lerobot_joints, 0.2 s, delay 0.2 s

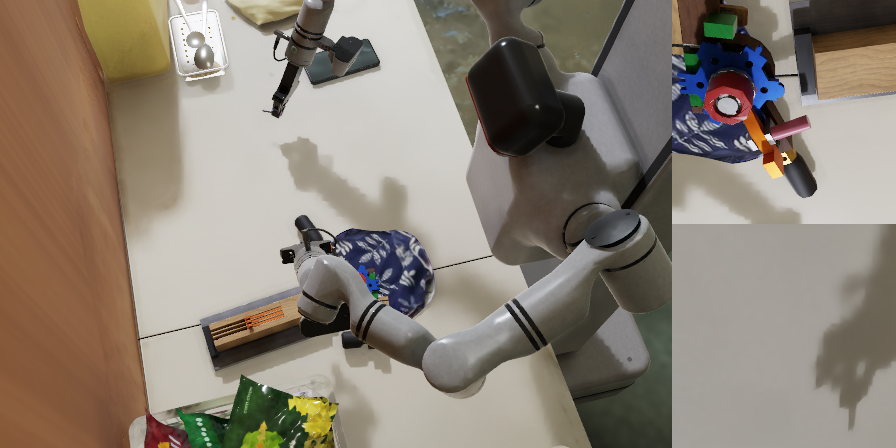R joints -149 -51 17 -74 -39 -20 5, 359 -401 62, 39 20 -90, 51 77 39, 11. L joints -64 -91 133 63 76 56 55, 370 -42 149, 0 -62 -79, 100 -1 0, 0. Camera 436 542 1385, -9 -44 -89, -98 21 0
{"right_j1.pos": -149.4, "right_j2.pos": -51.5, "right_j3.pos": 17.3, "right_j4.pos": -73.8, "right_j5.pos": -38.8, "right_j6.pos": -20.5, "right_j7.pos": 4.5, "right_grip.pos": 17, "left_j1.pos": -63.6, "left_j2.pos": -91.4, "left_j3.pos": 132.9, "left_j4.pos": 63.0, "left_j5.pos": 75.7, "left_j6.pos": 55.6, "left_j7.pos": 55.4, "left_grip.pos": 0}

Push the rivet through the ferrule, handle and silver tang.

{"right_j1.pos": -153.0, "right_j2.pos": -53.2, "right_j3.pos": 22.4, "right_j4.pos": -75.2, "right_j5.pos": -30.0, "right_j6.pos": -25.1, "right_j7.pos": 9.6, "right_grip.pos": 0, "left_j1.pos": -63.6, "left_j2.pos": -91.4, "left_j3.pos": 132.9, "left_j4.pos": 63.0, "left_j5.pos": 75.7, "left_j6.pos": 55.6, "left_j7.pos": 55.4, "left_grip.pos": 0}
